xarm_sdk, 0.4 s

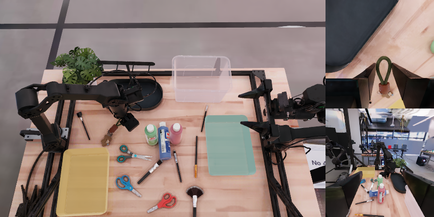R 8 -239 365, 4 100 -4, 100 -4 4, 80. L 112 174 52, 5 -3 -100, -75 -66 -1, 32. Camera -294 -9 1023, 42 1 -91, 0 -100 -1
right.set_servo_cartesian([8.2, -239.3, 365.0, 130.4, -86.8, 137.4])
right.set_gripper_position(850)
left.set_servo_cartesian([111.8, 174.4, 52.4, -179.2, -3.1, -48.6])
left.set_gripper_position(339)

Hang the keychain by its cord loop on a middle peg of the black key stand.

right.set_servo_cartesian([7.9, -239.3, 365.0, 130.6, -86.8, 137.3])
left.set_servo_cartesian([96.8, 193.1, 113.4, -175.7, -25.5, -56.6])
left.set_gripper_position(0)
